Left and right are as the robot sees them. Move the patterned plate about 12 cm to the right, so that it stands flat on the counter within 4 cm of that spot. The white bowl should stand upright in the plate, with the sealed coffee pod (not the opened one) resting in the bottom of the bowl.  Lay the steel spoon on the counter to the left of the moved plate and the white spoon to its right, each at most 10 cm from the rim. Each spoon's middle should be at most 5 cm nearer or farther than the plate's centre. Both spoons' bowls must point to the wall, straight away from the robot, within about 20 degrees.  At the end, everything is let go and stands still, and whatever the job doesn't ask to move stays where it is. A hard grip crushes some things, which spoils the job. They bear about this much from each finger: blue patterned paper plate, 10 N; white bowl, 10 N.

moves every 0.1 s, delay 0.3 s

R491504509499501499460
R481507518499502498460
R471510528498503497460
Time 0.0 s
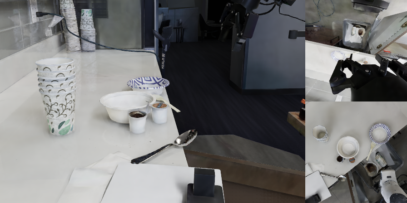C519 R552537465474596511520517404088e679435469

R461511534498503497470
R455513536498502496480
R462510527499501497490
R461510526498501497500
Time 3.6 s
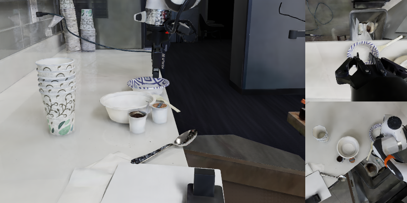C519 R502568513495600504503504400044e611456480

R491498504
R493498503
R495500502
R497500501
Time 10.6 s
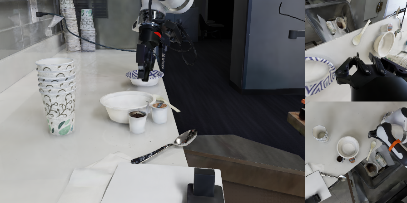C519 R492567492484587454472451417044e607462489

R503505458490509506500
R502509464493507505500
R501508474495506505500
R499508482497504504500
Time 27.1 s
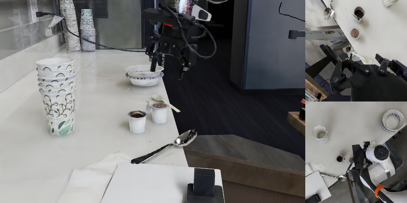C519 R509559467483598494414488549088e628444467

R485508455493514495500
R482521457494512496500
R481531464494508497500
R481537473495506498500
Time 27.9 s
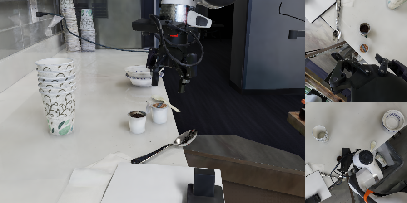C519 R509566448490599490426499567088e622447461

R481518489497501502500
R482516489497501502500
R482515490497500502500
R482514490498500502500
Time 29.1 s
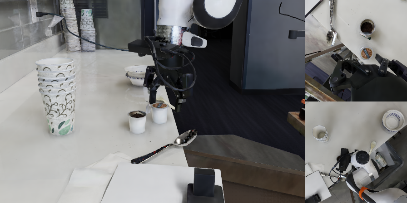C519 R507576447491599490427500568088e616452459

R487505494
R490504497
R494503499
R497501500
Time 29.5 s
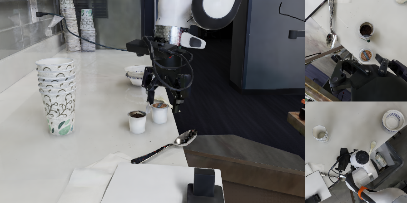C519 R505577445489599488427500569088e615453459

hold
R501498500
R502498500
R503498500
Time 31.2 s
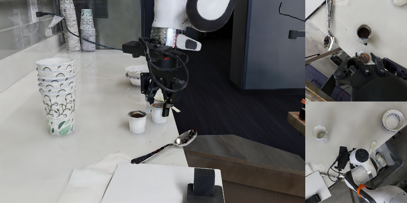C519 R503577445488598487427500568049e614454459

R502469517501500500460
R501466525
R502476523
R503487517
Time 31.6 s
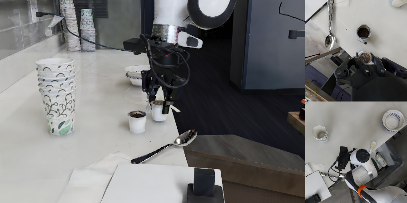C519 R503573446487598487427500568049e616452460

R503496509
R503501504502499498490
R503503503502499498490
R503502503502499498490
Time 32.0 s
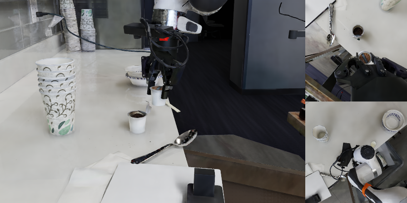C519 R503567451486598486427500569049e618450462

R502502503
R500501502
hold
hold
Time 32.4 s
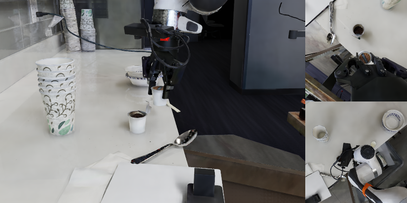C519 R504567451488598487427500568049e618450462

R498500500
R498500499
R498500499
R498500499
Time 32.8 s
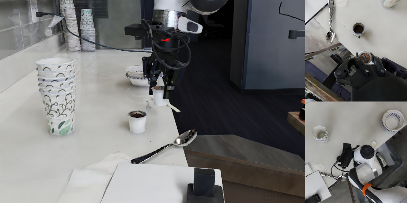C519 R504567452488599488426500567049e619450462

R498500500
R498500500
R498500500
R496498514
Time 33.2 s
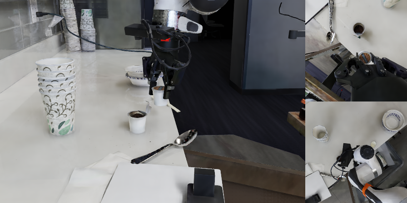C519 R504567452488599488427500568049e619450462

R494496528
R492494541
R491493549
R491493551
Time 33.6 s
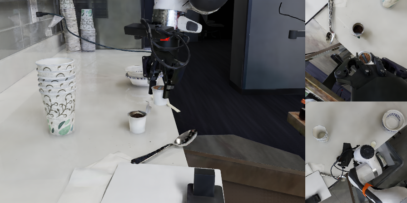C519 R504567454488599488427500569049e618450463

R493496537499497500490
R492496534499497500490
R491497534498497501490
R490496539498497501490
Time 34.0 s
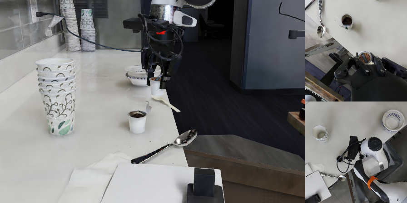C519 R502564469489599489428499570049e618450466

R491497533498497501490
R491497534498498501490
R490496535497498501490
R489496539497498501490
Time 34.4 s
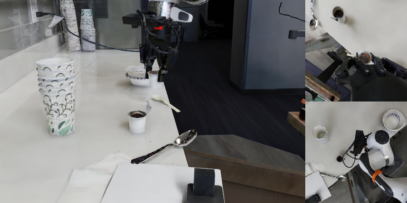C519 R501562479489599490428499569049e617450469

R490497532497498501490
R489497534497498501490
R488497535497497501490
R487496539497497501490
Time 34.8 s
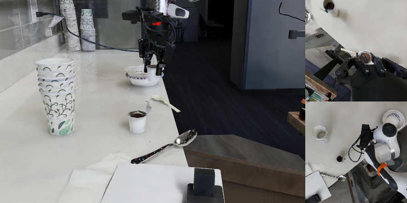C519 R499560493489599491428499569049e615452472

R488497532497497501490
R488497534497498501490
R487497535497498502490
R486496540497498502490
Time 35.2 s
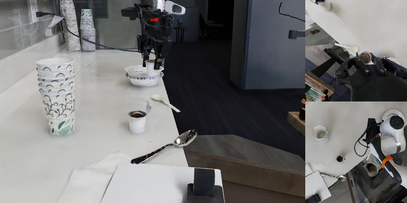C519 R498558503490599491428499569049e613454475

R487498532496498502490
R487498534496497502490
R486497536497497502490
R485496541497497502490
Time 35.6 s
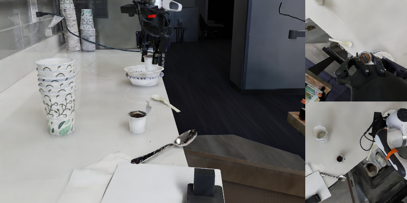C519 R496556516490599491428499570049e611457480

R486498533497498502490
R486504535497498502490
R485510537497497502490
R484514540497497502490
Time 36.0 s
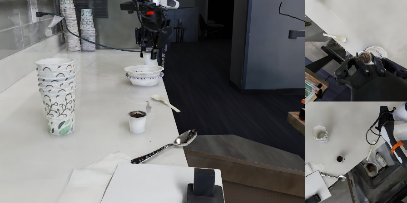C519 R495554527490599490428499569049e608460484

R485525536497497502490
R486533528497498503490
R486536519497498503490
R487531512497497503490
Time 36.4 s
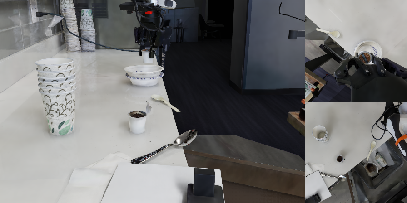C519 R493556538491599490428500569049e604466489

R486526507498497504490
R486521505498498505490
R487517503498498505490
R489515502498498505490
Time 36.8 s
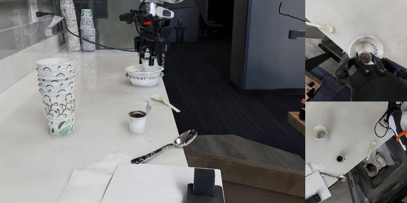C519 R493566543493599490428502569049e601472492

R489513502497498505490
R489513502497498505490
R489512502497499505490
R489513502498499506490
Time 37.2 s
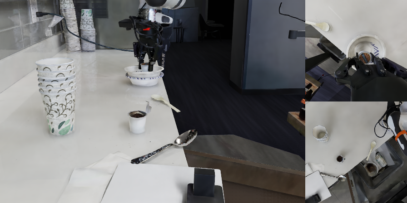C519 R492570543493599490427502569049e599475493

R490511502498499506490
R490508501498498505490
R492506501497498505490
R492504501497498505490
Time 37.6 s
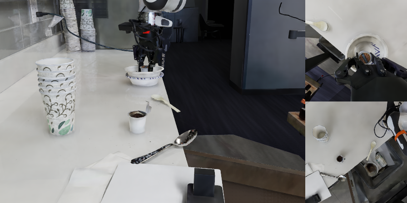C519 R492573543493599490428502569049e598476493

R492503501497499505490
R492502501497499505490
R493502501498499504490
R495502501499499503490
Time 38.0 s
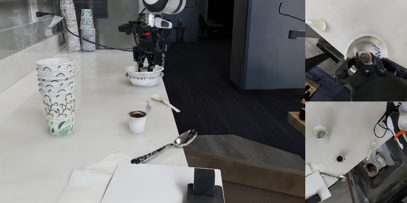C519 R492574543492599490427502569049e598477493

R497502500
R498501499
hold
hold
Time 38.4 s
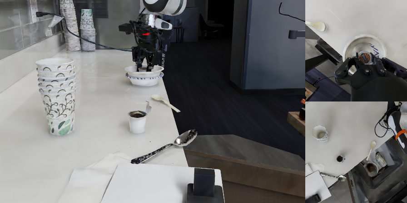C519 R490574544488599487427500568049e598477494

hold
hold
R501499500500500500514
R501499500500500500512
R501499500500500500512
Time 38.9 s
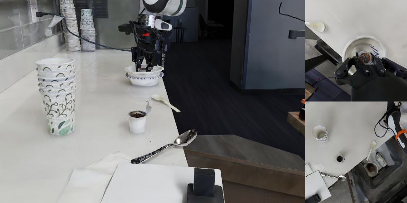C519 R489575543488598487426500568049e598477495

hold
R503484502
R505470503
R509456488501501499500
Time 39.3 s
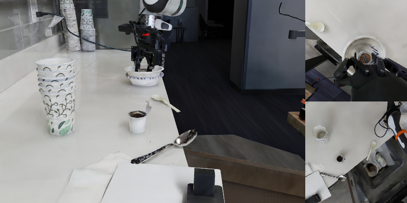C519 R489575543488598487426500568061e598477494

R515447471
R519458455501501496500
R523474446501502495500
R526490444501502494500
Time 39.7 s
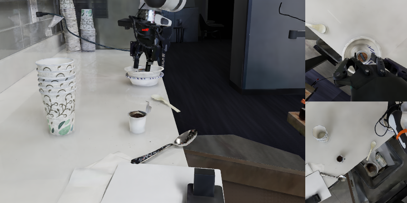C519 R487566543485598488426497567061e600474493

R526499458502503494500
R525502462503503495500
R524502463503504496500
R524500458503504496500
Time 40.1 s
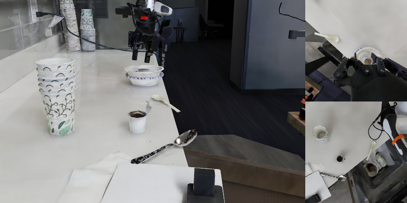C519 R488559528487598487426499567061e603467487

R522498466503503497500
R522497464503503497500
R522497462503503497500
R522498458503503497500
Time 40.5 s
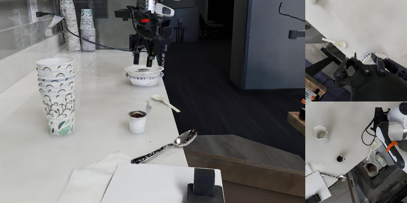C519 R490560516489599488427500568061e605462482

R521498466503503497500
R521498464504503497500
R521498463504503497500
R521498459504503497500
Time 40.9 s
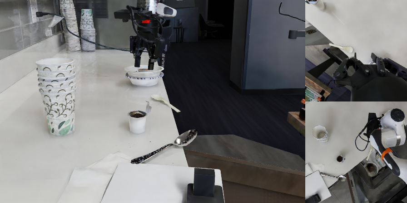C519 R492560503490599489427501568061e608459476

R519498466503503498500
R519497465503503498500
R519498464503503498500
R520498460503503498500
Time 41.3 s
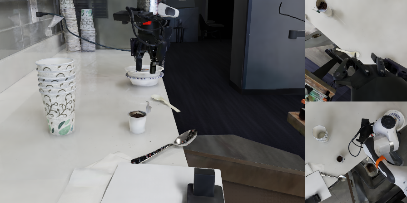C519 R494560490492599491428501569061e610456472

R518498466503503498500
R518498464503502498500
R518498463503503498500
R518498459503503498500
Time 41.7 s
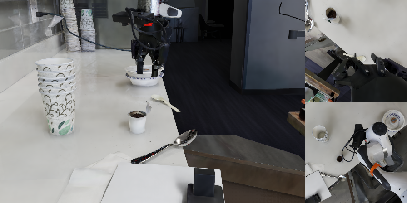C519 R496560479493599492429501570061e612454468

R517498467503502499500
R517498466503502499500
R518498465503503499500
R518498461503503498500
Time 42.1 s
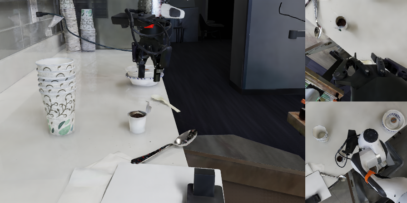C519 R497560468494600493429501571061e613453465

R517498468503503499500
R516498466503502499500
R516498465504502498500
R516498461504503498500
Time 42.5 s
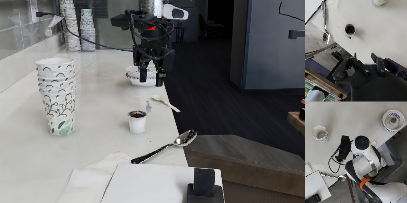C519 R499561454495600494430501571061e615453461

R515497469503503498500
R515497468503502498500
R514497467503502498500
R514497462504503498500
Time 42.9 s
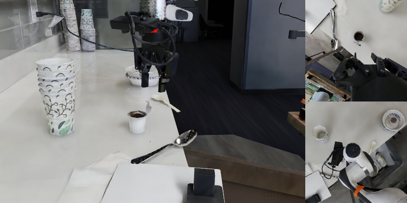C519 R501561442496600495430501572061e616453457

R512497469504503498500
R511497467504502498500
R510497466504502497500
R510498462504503497500
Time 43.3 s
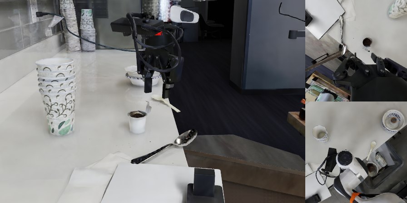C519 R503561432496600495431501572061e616453454

R507500470504503497500
R506507470504502497500
R505514469505502497500
R504519466505502497500e492517474
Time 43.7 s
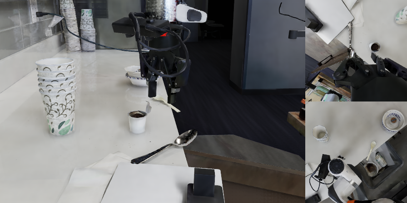C519 R506560418497600496432501573061e617453450

R503530470505502497500e490520471
R502536476504503498500
R501537483503503498500
R497530490502503499500
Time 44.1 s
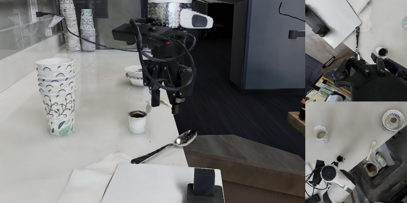C519 R508564408499600498432501573061e616456446

R495525496502503500500
R495520499e496513484
R496517500e498511484
R497515499
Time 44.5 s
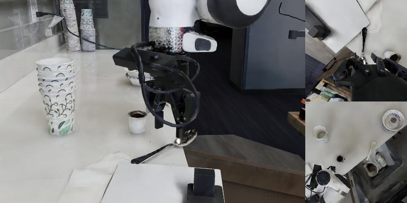C519 R509574403501600500432501573061e613461440

R497513498
R497512499
R497511501
R497511501e500508487
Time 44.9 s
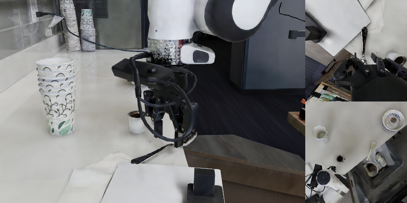C519 R509579403501600500434500575061e613463437

R497510501e501508486
R497507500
R497505499
R497503500
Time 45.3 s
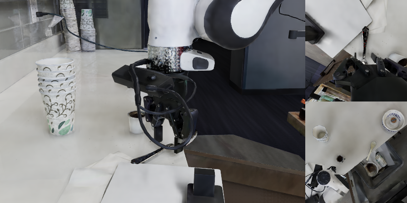C519 R509582403501600500434501575061e612465436

R497501501
R497501501
R498501501
hold
